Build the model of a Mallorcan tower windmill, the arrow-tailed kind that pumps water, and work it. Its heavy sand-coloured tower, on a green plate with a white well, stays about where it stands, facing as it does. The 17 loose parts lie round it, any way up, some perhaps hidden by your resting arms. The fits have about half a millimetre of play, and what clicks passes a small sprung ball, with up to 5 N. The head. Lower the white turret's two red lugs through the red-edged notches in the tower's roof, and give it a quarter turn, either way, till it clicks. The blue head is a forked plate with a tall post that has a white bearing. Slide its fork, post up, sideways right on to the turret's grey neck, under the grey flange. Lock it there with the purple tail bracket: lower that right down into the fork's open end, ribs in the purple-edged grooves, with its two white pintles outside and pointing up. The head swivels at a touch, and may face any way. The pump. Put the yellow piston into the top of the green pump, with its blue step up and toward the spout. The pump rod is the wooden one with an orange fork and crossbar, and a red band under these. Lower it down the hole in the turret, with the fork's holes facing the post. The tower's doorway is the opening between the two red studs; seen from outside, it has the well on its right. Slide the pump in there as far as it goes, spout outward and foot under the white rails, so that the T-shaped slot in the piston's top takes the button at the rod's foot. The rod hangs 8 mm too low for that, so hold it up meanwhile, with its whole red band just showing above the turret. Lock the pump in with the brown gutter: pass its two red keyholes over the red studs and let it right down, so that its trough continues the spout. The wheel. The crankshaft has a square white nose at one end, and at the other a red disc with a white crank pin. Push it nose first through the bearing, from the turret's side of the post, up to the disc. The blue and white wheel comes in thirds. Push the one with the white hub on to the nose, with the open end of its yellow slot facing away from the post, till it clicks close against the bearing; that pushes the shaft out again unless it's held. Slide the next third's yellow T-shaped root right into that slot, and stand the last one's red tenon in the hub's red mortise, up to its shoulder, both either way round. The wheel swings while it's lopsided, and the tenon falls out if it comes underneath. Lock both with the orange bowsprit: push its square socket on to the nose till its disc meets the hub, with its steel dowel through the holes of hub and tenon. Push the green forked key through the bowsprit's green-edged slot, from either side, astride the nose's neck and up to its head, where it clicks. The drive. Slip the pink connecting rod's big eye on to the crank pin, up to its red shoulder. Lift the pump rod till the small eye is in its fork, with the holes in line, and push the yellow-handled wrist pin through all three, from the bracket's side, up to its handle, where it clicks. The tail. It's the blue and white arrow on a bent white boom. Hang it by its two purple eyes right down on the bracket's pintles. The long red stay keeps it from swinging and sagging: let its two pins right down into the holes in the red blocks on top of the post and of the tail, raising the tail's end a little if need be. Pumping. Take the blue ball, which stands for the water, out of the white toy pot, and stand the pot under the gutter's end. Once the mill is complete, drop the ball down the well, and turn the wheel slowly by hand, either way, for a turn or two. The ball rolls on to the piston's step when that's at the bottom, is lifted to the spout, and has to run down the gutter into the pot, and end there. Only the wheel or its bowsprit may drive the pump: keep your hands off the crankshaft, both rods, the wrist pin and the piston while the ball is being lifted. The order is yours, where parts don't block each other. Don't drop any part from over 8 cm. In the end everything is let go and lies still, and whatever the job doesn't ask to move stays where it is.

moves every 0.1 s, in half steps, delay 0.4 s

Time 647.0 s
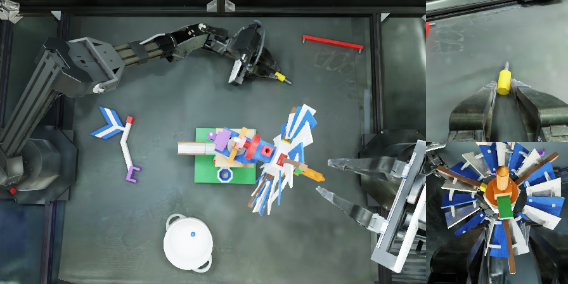C584 R536596249433567531457499410032 L539672314590525465464501407014

L499504498
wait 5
L500488500
L500474500
L500450500
L500424500
L473402484497498500490
L446390468493498501490
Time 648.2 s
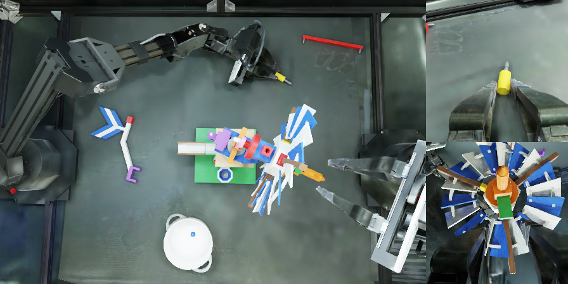C584 R536596249433567531457499410032 L539672314590525465463501407014

L427390455489500502490
L420394453486500502490
L417396453484498503490
L412400457484496503490
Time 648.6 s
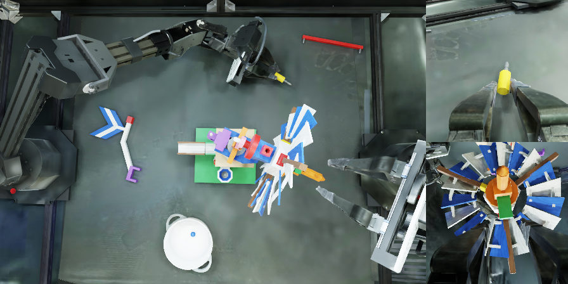C584 R536596249433567531457499410032 L535662310589528463462497407014

L411404458486496502490
L411406458486498502490
L411414453483498504490
L413420446481498506490
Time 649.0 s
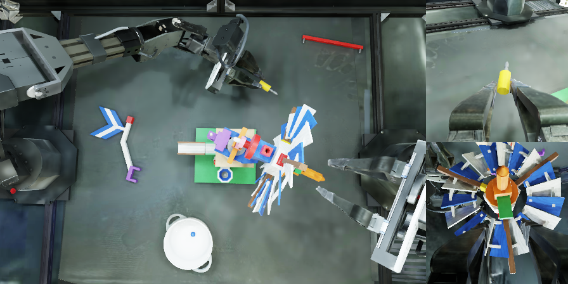C584 R536596249433567531457499410032 L521647299587527459461487409014

L425436444480498507490
L436450445478500508490
L451466455480500507490
L459474453480500507490
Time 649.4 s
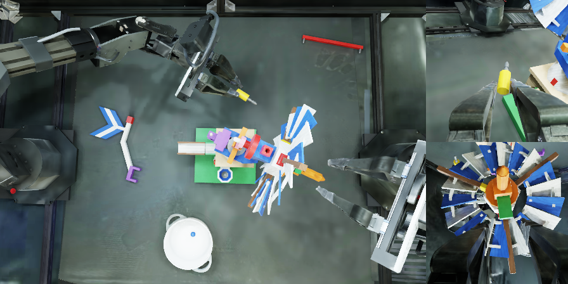C584 R536596249433567531457499410032 L507633289586526456462477411014

L464480452481500509490
L470484460484500506490
L475486466486500505490
L481490472487500503490
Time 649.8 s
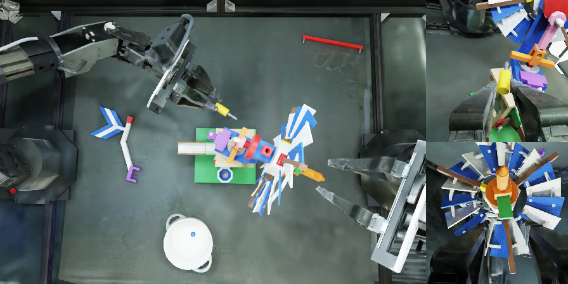C584 R536596249433567531457499410032 L498627281585525453463465414014

L483488475489498502490
L486490478490498504490
L497496487493498501490
L506500492
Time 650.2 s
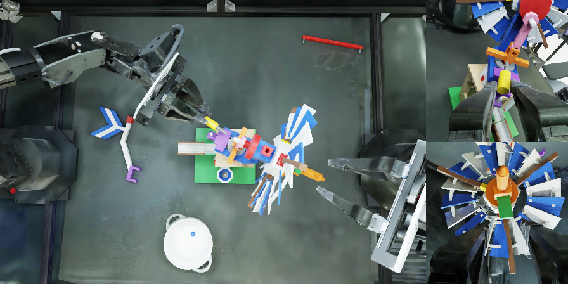C584 R536596249433567531457499410032 L493624273583524450464455418014

L512500495
L516502497
L517502498
L514502504
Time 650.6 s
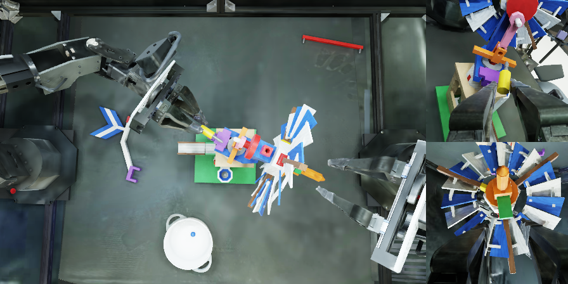C584 R536596249433567531457499410032 L493623270583523449464452420014

L508500506
L507498508
L505498509
L505498506
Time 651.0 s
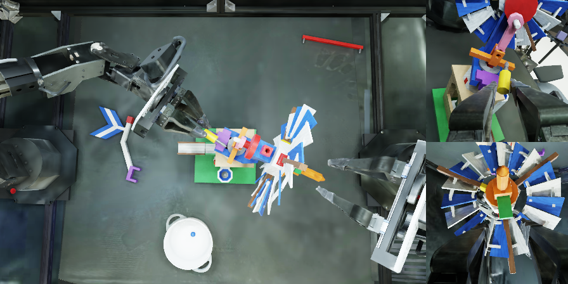C584 R536596249433567531457499410032 L494623268583523449464452420014

L505498509
L504498507
L501502504
hold
hold
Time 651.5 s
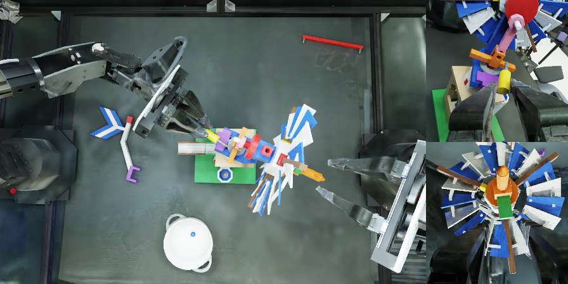C584 R536596249433567531457499410032 L495623268583522449464451420014

hold
hold
L501500502501494504490
L501498502504488507490
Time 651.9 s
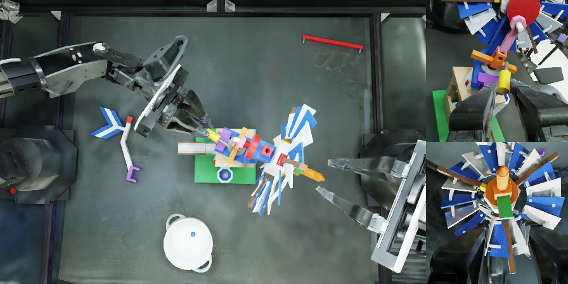C584 R536596249433567531457499410032 L495623268583522449464451420014

L502494499504486507490
L498496491505486509490
L495498491504486510490
L495498491504486510490
L495500491502492506490
L495504491
